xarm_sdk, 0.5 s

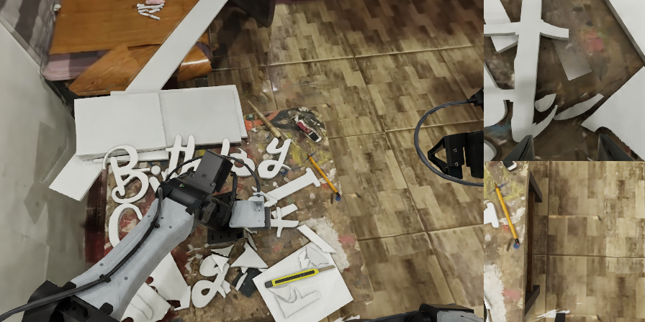R 277 -352 312, 48 1 -88, 0 -100 -1, 98. L 269 20 81, -10 -50 -86, -99 16 3, 34. Camera 91 54 800, 43 -7 -90, -17 -99 0
right.set_servo_cartesian([277.4, -352.2, 311.7, -179.0, -28.6, -0.4])
right.set_gripper_position(850)
left.set_servo_cartesian([269.3, 20.4, 81.4, 178.3, -30.4, -98.2])
left.set_gripper_position(298)

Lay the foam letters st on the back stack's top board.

right.set_servo_cartesian([277.5, -352.2, 311.9, -179.0, -28.7, -0.4])
left.set_servo_cartesian([285.7, -33.5, 72.7, 177.5, -36.4, -101.1])
left.set_gripper_position(297)
